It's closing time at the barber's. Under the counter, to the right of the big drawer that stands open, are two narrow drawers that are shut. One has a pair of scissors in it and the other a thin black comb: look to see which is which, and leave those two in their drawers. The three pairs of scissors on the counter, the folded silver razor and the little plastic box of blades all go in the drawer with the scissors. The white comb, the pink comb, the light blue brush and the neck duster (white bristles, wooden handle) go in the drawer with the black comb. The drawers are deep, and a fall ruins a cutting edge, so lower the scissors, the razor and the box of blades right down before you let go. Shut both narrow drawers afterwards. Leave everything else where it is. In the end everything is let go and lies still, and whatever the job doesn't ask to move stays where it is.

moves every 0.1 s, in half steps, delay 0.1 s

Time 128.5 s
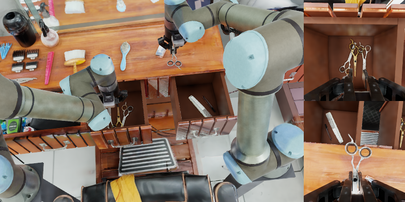C563 R512766436500600500403500477013 L452784389500600500401500489024

R388508404500474500490 L447368514500522500500
R388510404500476500490 L402414523500540500522
R388508406500476500490 L376452530500548498522
R388508406502476500490 L355490532500556500522
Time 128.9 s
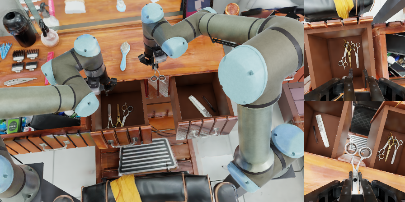C563 R492768418500600499408500462013 L438767393500600500400500510036

R388508404500474500490 L353496534500556500510
R390510404500474500490 L353502532500558500500
R390508406500474500490 L351502534500558500500
R405508419500478500490 L353502532500558500500
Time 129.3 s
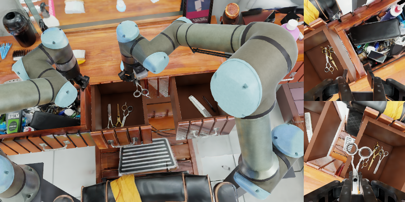C563 R472769401500600500415500447013 L411766399500600500410500544046

R420506434500482500490 L353504534500558500500
R458504465500490500490 L353504534500558500500
R481500485 L353504534500558500500
L355502532500556500500
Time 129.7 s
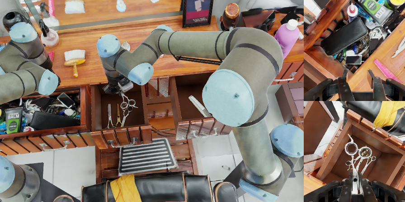C563 R462770392500600500420500440013 L385767405500600500432500573046

L353502534500556500500
L355502534500556500500
L355504534498558500500
L376502528500550500500
